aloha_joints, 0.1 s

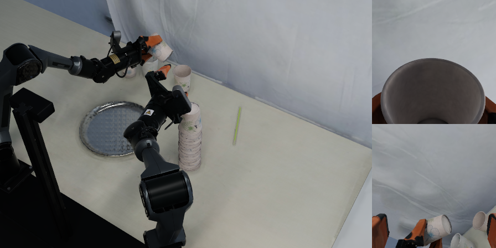R joints 43 69 -40 66 -45 4, 330 -116 337, 98 18 -3, 6 -50 -86, 91. L joints -22 114 -68 1 -40 -63, 528 93 253, 93 -36 1, -17 -41 89, 67. Camera -496 -666 1215, 59 36 -72, 53 -85 0
[-0.381, 1.984, -1.190, 0.020, -0.702, -1.092, 0.67, 0.748, 1.201, -0.696, 1.144, -0.794, 0.071, 0.92]

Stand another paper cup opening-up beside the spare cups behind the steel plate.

[-0.348, 2.053, -1.239, 0.058, -0.680, -0.971, 0.61, 0.720, 1.061, -0.553, 1.123, -0.755, -0.053, 0.92]
